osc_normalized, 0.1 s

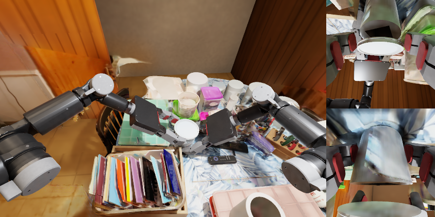R 520 -119 31, 9 69 -71, -99 14 1, 87. L 517 -84 129, 9 -74 -66, 99 10 2, 100. Base. Camera 77 -4 729, 70 -1 -71, -1 -100 -1

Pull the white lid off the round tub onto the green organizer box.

[-0.005, -0.005, 0.001, -0.004, 0.005, -0.002, -0.45, -0.002, -0.016, 0.041, -0.009, 0.000, -0.002, -0.66, 0.000, 0.000, 0.000]
